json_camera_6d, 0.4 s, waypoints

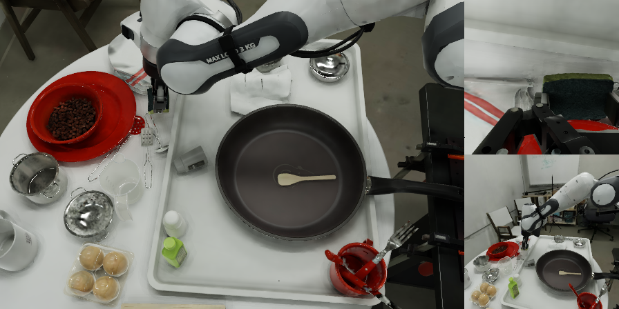R -174 -131 892, -22 45 87, 9 89 -44, 58. Camera 785, -1 -45 -89
{"arm": {"position": [-0.174, -0.131, 0.892], "rotation": [0.972, 0.018, 0.235, 0.091, 0.892, -0.442], "gripper": 0.058}}

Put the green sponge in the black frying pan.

{"arm": {"position": [-0.114, -0.141, 0.829], "rotation": [0.978, 0.018, 0.206, 0.079, 0.889, -0.450], "gripper": 0.018}}
